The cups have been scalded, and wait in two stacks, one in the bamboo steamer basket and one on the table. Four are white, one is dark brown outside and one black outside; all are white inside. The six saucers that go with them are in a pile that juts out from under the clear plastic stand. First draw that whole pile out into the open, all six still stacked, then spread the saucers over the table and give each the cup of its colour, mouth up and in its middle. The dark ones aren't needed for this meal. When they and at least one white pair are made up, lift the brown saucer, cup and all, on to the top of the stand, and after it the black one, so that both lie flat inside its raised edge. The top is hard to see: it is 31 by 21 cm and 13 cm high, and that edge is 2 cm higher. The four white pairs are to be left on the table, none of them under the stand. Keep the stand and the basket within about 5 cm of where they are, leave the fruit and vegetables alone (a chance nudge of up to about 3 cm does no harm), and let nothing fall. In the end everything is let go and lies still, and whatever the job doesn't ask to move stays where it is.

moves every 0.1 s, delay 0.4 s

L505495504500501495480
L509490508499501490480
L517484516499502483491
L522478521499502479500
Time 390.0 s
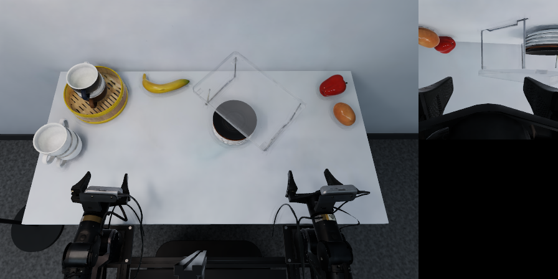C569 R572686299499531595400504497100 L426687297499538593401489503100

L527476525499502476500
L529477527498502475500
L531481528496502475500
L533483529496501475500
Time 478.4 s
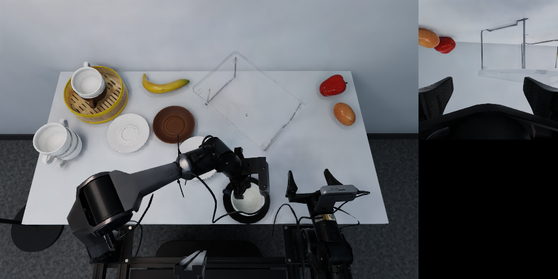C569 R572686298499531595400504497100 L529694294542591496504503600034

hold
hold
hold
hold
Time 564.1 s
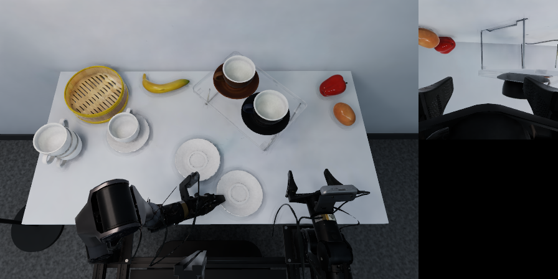C569 R572686298499531595400504497100 L512713283582548531455588483004

L499502500499500501535
L496506499499500503515
L496506499499500503500
L496506499499500503500
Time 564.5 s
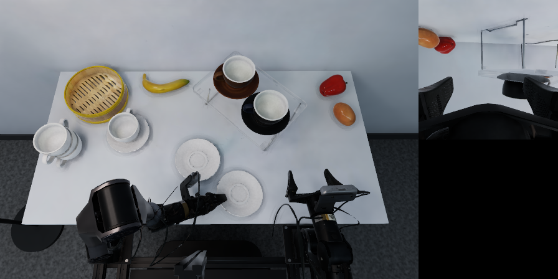C569 R572686298499531595400504497100 L513711283584545531458589484035

L497505499
L497504499
L498502499
hold
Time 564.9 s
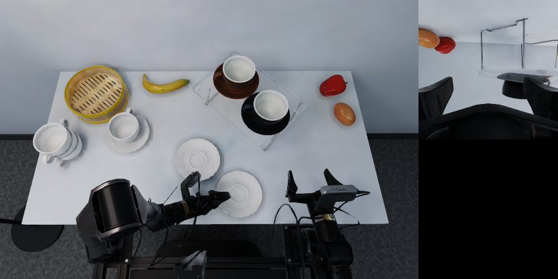C569 R572686298499531595400504497100 L513712283583546531457589484049

L489499496
L479497492
L481480493498501505500
L486464495496501509500
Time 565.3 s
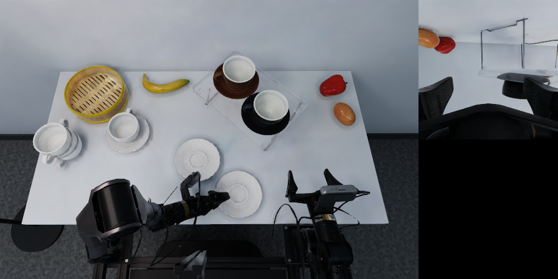C569 R572686298499531595400504497100 L513712283583547531456588483049

L492457497495501513500
L494459497494501516500
L496475498495500512500
L496489499497500507500
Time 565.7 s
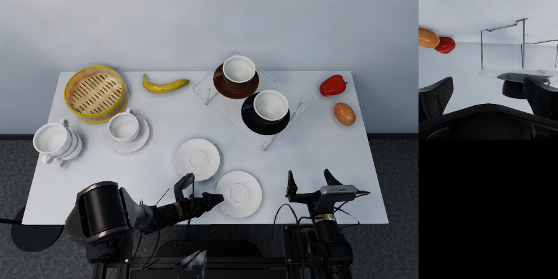C569 R572686298499531595400504497100 L507707281581551530452586482049

L498498499499500503500
hold
L502496500
L502496500
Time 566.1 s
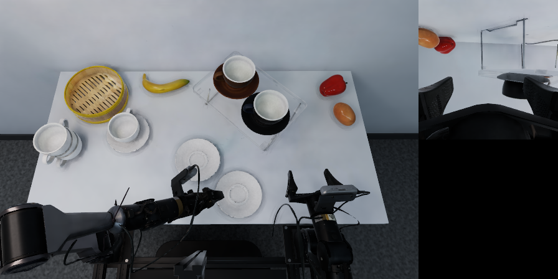C569 R572686298499531595400504497100 L506697280573563526441578478049

L502497500
L501498500
hold
hold
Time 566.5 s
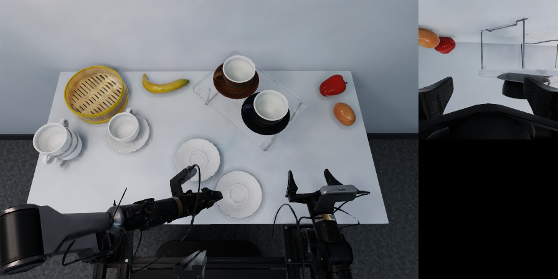C569 R572686298499531595400504497100 L505697280572564526440577477049

hold
hold
L504502514499497503460
L508505529497494506460
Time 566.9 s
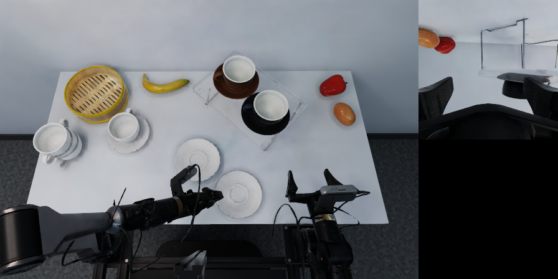C569 R572686298499531595400504497100 L505697280573563527441577477049

L507507529497493506466
L504511532496492508486
L502514536495490510500
L502514543494488511500
L500512530496492508500
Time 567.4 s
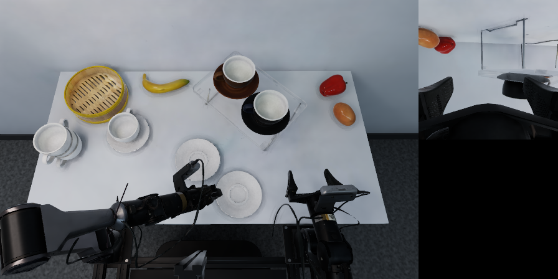C569 R572686298499531595400504497100 L508696287570565529440576474000

L498513530496492508500
L496514535495491508500
L496514543494489509500
L496512530495493507500
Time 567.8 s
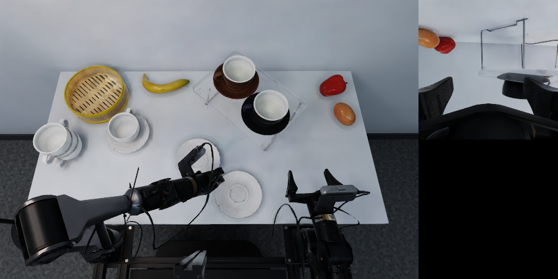C569 R572686298499531595400504497100 L511697298561572533437569465000

L495512530494493507500
L493513534494491507500
L492514542493489508500
L492512530495492506500
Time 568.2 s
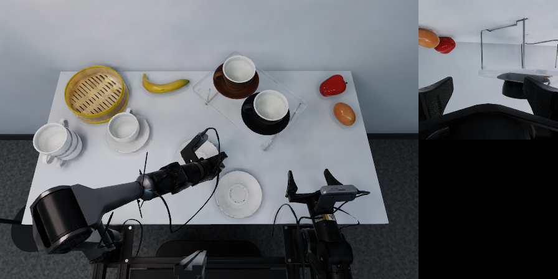C569 R572686298499531595400504497100 L511699309552577536436563456000

L490514529495492507500
L488516533494492507500
L488517537494491507500
L489526529495493506500
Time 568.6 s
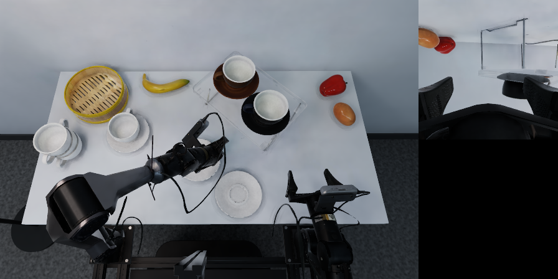C569 R572686298499531595400504497100 L510701321544582536437557447000

L493536518496495505500
L493533507497497503500
L493524502498498502500
L491515499
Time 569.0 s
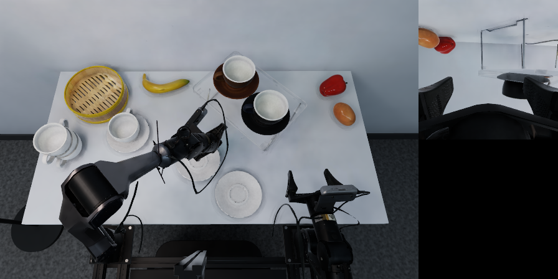C569 R572686298499531595400504497100 L509704331537586535438551441000

L489514496
L487515494
L486514493
L486511493
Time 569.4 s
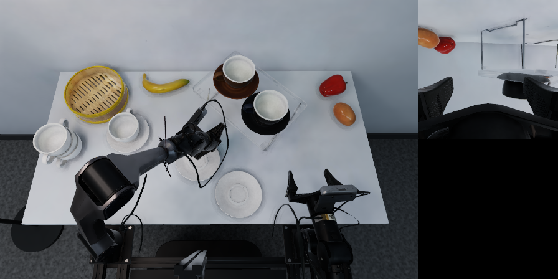C569 R572686298499531595400504497100 L508711332534587534438548439000

L485509492
L483510490
L482511488
L485508491
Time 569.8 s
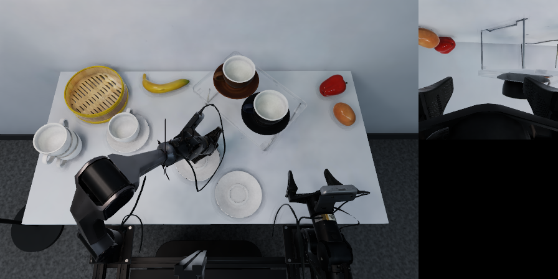C569 R572686298499531595400504497100 L506714330534587534437548439000

L488505494498498501500
L491494497
L493483498
L485475491502498498500
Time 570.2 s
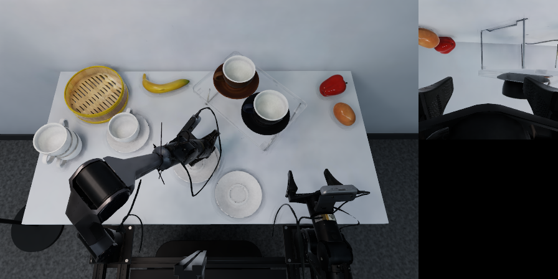C569 R572686298499531595400504497100 L503715327535587535438550440000

L479471484507498493500
L471480476508498492500
L468490473507499493500
L468495472506499494500
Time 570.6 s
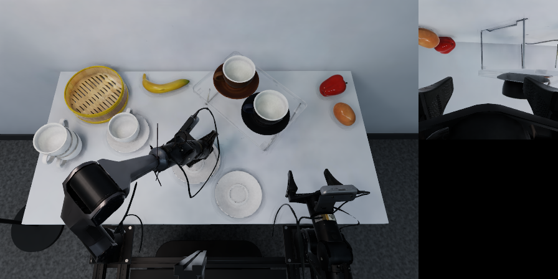C569 R572686298499531595400504497100 L501710326535587535438550439000

L477498482505499496500
L477498481504499496500
L474498478505499495500
L469498473505499495500
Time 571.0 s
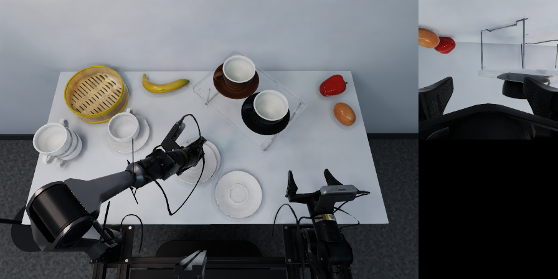C569 R572686298499531595400504497100 L492704316542581542443559444000

L478499481503499496500
L478499480503499496500
L476498479504499495500
L474499476504499496500
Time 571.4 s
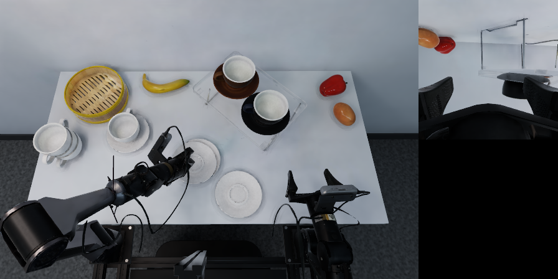C569 R572686298499531595400504497100 L484702309546576546446565447000

L477500479504499496500
L485501488502499498500
L489506492502499498500
L490509493
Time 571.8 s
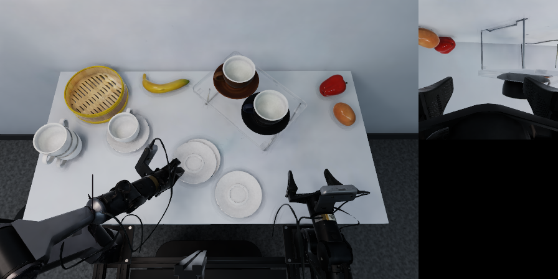C569 R572686298499531595400504497100 L477701301549572549449570449000

L490511493
L491510494
L492508495
L493508496501499499500
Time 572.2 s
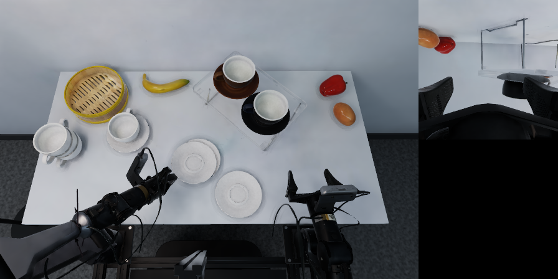C569 R572686298499531595400504497100 L473702297551569551451572451000

L493508496
L493508496
L493509496
L494507497
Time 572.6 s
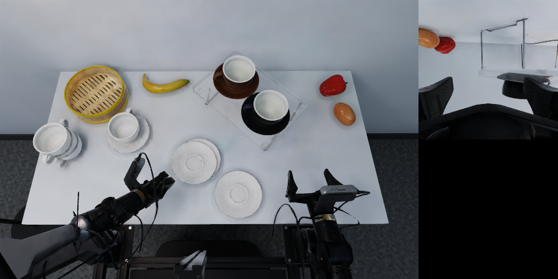C569 R572686298499531595400504497100 L471704296551569551451573452000

L495506498
L496505499
L496506499
L496506499
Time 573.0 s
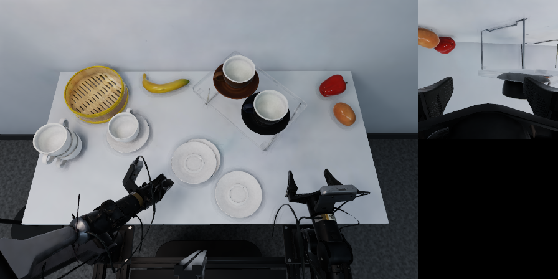C569 R572686298499531595400504497100 L470705295553567552452574453000

L496505499
L496504499
L497503500
L499502500
hold
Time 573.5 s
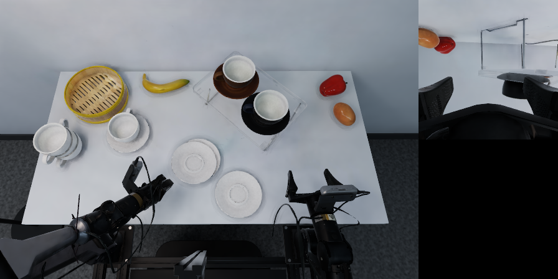C569 R572686298499531595400504497100 L470705294553567553452575453000

hold
hold
hold
L506506507502500498524
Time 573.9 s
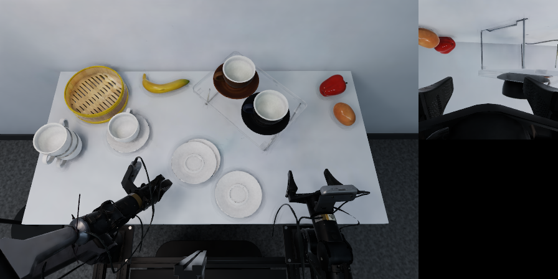C569 R572686298499531595400504497100 L469706295552567553453574452000

L511510512503500496524
L511507512504500496516
L512504512505500495500
L511505510504501496500
L510505510504501496500
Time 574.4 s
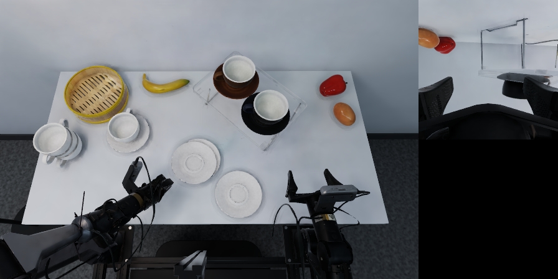C569 R572686298499531595400504497100 L470708296552567553453574452023

L508503507504501497500
L507502506504501497500
L507502505503501497500
L506502505503500497500
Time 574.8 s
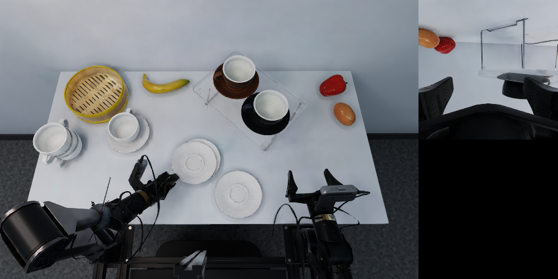C569 R572686298499531595400504497100 L473711299554563556456577454024

L507503505503500497500
L507502506503500497500
L506501505503501498500
L504499503502501498500
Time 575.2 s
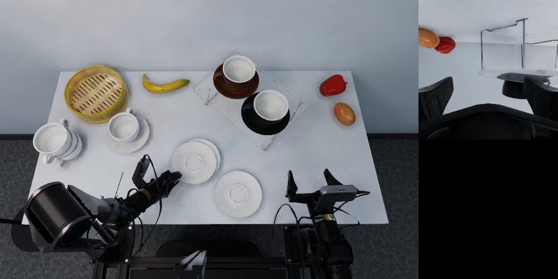C569 R572686298499531595400504497100 L475713301556560557458580457024

L504498502
L504497501
L503498501
L503498501
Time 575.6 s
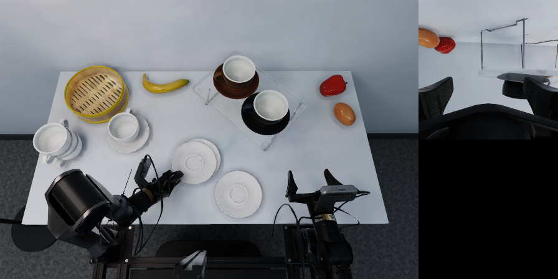C569 R572686298499531595400504497100 L476714302557558558460582458024

L503498501
L502498501
L502499501
hold
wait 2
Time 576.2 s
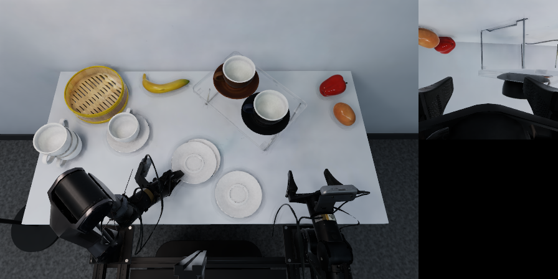C569 R572686298499531595400504497100 L476714303558557559460582459024

hold
L500500500500500500476
L500500500500500500476
L500500500500500500490
L496505497
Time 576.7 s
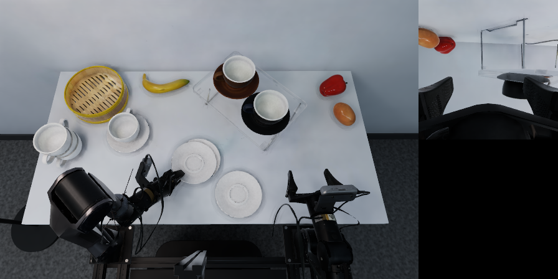C569 R572686298499531595400504497100 L477714303558557558460582459024

L496505497
L497504497
L497501497499500501497
L498496498
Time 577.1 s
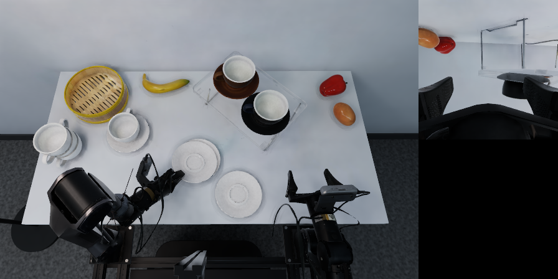C569 R572686298499531595400504497100 L478712304559554560462584461004

L500490500502500499497
L501486501503499498497
L502480502505499496497
L503475504506500494498
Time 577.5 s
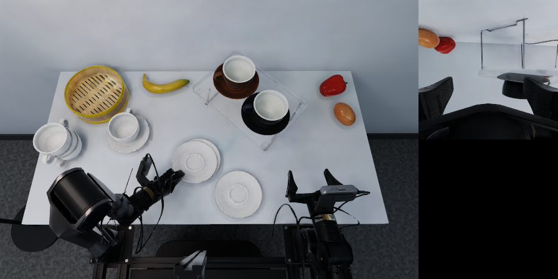C569 R572686298499531595400504497100 L478712304559555559462584461004

L505469506509500492498
L509461508512500488498
L510463510512500488498
L509470509510500490498
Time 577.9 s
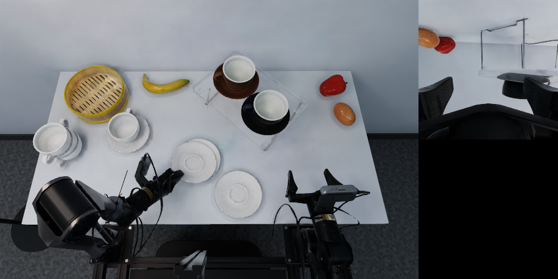C569 R572686298499531595400504497100 L477709303559555560462584461003

L509475508509500491498
L508477508508500492498
L508477508508500492498
L508478508508500492498
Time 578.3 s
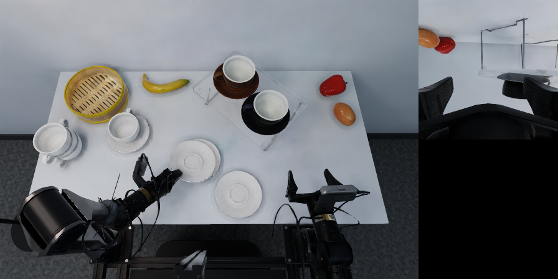C569 R572686298499531595400504497100 L477706303560551562464586464003

L507480507507500493498
L506485505505500495498
L504491503503500497498
L502496502
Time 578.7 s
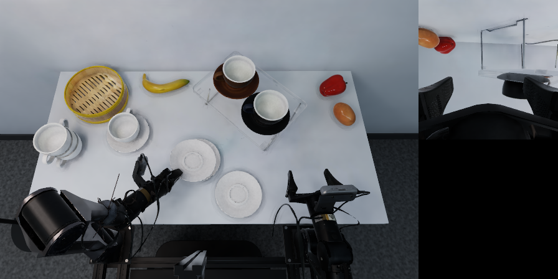C569 R572686298499531595400504497100 L477704304561548563467588466003

L502497502
L501499501
hold
hold
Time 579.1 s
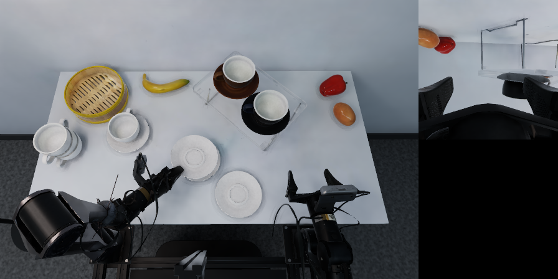C569 R572686298499531595400504497100 L478700305563543565470590470003

hold
L496500515500495500498
L492500530500491500498
L492501529500491500498
L488505530499490501498
L484507532498489501498
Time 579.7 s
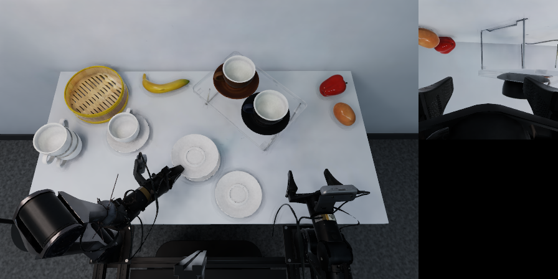C569 R572686298499531595400504497100 L479699306563541565471591470003

L481507537498487501498
L479506538498487501498
L477507538498487501498
L475507537498487501498
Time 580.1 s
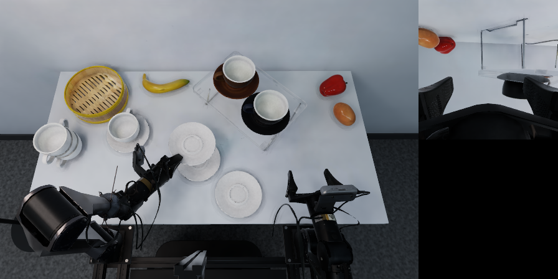C569 R572686298499531595400504497100 L476698317556539573476592469003

L475513534497488502498
L476517529496489502498
L482517519495492502498
L488521510495495502498
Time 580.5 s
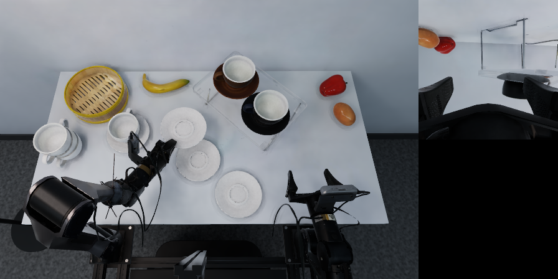C569 R572686298499531595400504497100 L470698330545538581481593467003

L492524505494497502498
L493524503495498502498
L495516503497498501498
L496512502498499501498
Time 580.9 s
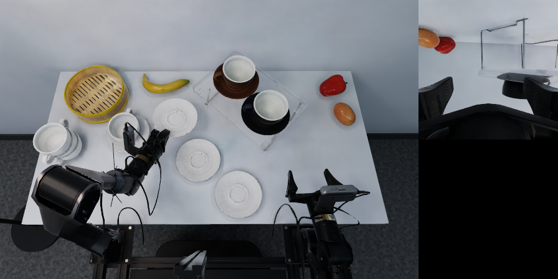C569 R572686298499531595400504497100 L465702338537540584483591463003

L497511502
L497512501498499501498
L498512501497499501498
L498512500497499501498
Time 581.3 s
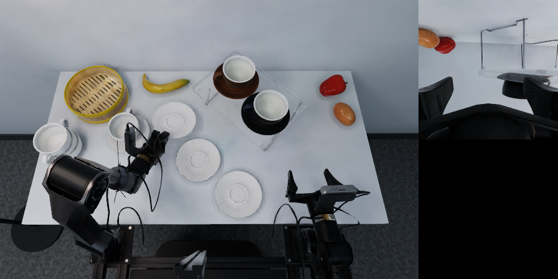C569 R572686298499531595400504497100 L464707338535544582482590459003

L498513500497499501498
L497512500497499501498
L497508500
L497505500
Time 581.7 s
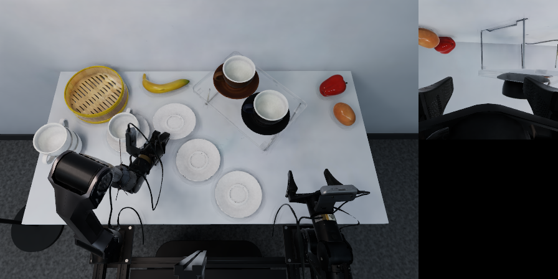C569 R572686298499531595400504497100 L464710339535546582481589458003

L498504500
L498504500
L498504500
L498503500
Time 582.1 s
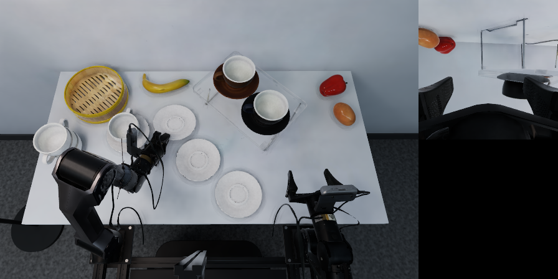C569 R572686298499531595400504497100 L464712338535547581481588457003

L498502500
L498502500
hold
hold
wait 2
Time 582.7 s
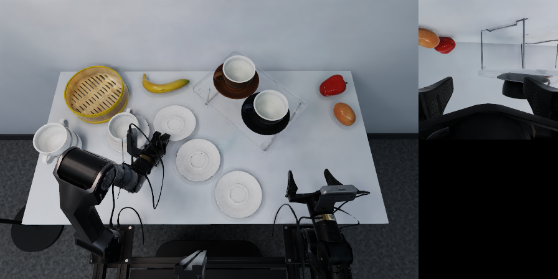C569 R572686298499531595400504497100 L464713338534548581481588456003

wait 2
L500500500500500500540
L500500500500500500540
L500502498499500500536
L499505497498500501516
L499505497
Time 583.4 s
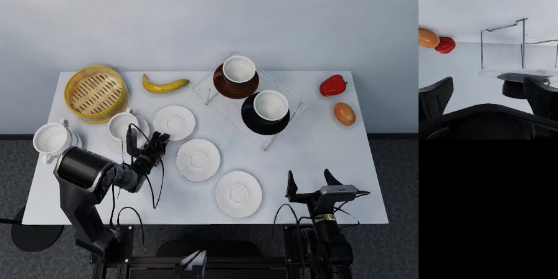C569 R572686298499531595400504497100 L463712339534547581481588457014

L499505497
L499504497
L499504497
L499504497
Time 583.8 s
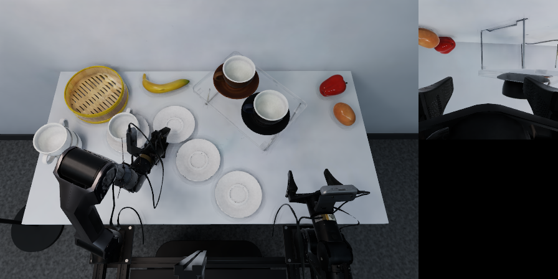C569 R572686298499531595400504497100 L464711339535546582482589458050

L500503497
L496500488
L491497479499501501500
L492479480494501503500
L496461487490501504500
